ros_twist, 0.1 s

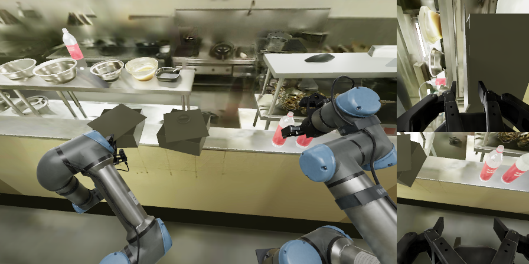R 373 -374 404, 47 -3 -88, -4 -100 1, 87. L 681 506 121, 100 9 0, 0 0 -100, 40. Camera -101 38 933, 70 -4 -71, -6 -100 0

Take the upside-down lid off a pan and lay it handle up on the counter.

right_twist: {linear: {x: 0.000, y: 0.000, z: 0.000}, angular: {x: 0.00, y: 0.00, z: 0.00}}
right_gripper: {position: 0.087}
left_twist: {linear: {x: 0.000, y: 0.000, z: 0.000}, angular: {x: 0.00, y: 0.00, z: 0.00}}
left_gripper: {position: 0.036}
